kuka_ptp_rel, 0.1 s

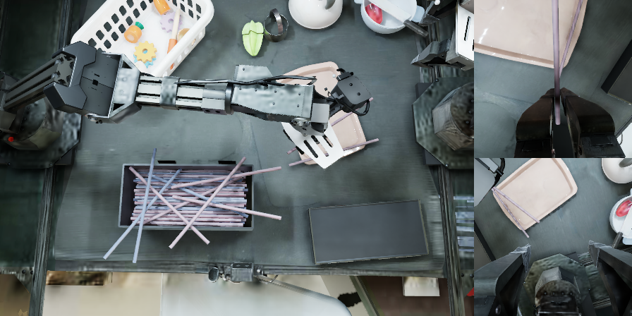R joints -20 -44 29 2 84 -3, 54 -279 278, 10 34 -94, 96 -27 0, 62. L joints -7 47 -52 2 85 -43, -67 -116 118, 2 -18 -98, -82 -56 8, 3. Camera -250 -8 838, 21 3 -98, 1 -100 -3

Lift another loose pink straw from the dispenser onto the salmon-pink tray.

L: PTP_REL {A1 0.13, A2 0.48, A3 1.18, A4 -0.21, A5 -1.67, A6 2.17}
L: GRIP(0.0)
